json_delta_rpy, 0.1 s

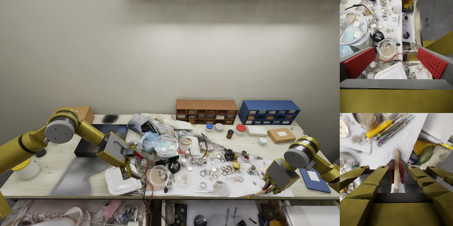R 407 -464 19, 1 0 -100, -96 -29 -1, 9. L 418 122 188, 0 -57 -82, -100 0 0, 83. Base. Camera 58 -2 808, 75 1 -66, 1 -100 0

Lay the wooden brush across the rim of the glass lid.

{"right": {"position": {"x": 0.2, "y": 1.4, "z": 8.1}, "grip": 0.08}, "left": {"position": {"x": -0.2, "y": -0.2, "z": 0.3}}}
